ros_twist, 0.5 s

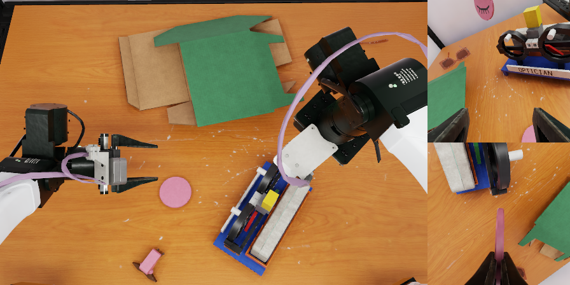R 274 -159 214, 21 14 -97, 67 70 25, 6. L 254 120 154, 11 -96 -27, -92 1 -39, 53. Camera -7 -6 850, 40 2 -92, 0 -100 -2

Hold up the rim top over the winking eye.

right_twist: {linear: {x: -0.053, y: 0.022, z: -0.046}, angular: {x: -0.12, y: 0.24, z: 0.22}}
right_gripper: {position: 0.000}
left_twist: {linear: {x: 0.015, y: -0.105, z: -0.024}, angular: {x: -0.15, y: -0.28, z: -0.40}}
left_gripper: {position: 0.043}
